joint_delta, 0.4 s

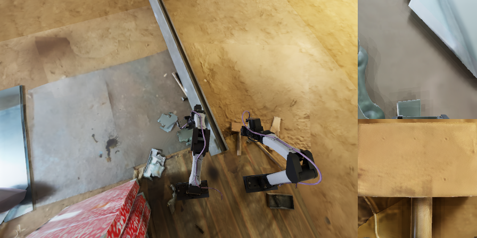R joints 7 100 49 -18 7 19, 350 -205 135, 36 -8 -93, -22 -98 0, 49. L joints -11 149 107 -57 -37 -118, 447 246 70, -1 61 -79, 97 20 14, 16. Camera 147 304 1204, 30 -3 -95, -10 -100 0

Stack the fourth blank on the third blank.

R500500500500500500499 L502510495521500504484
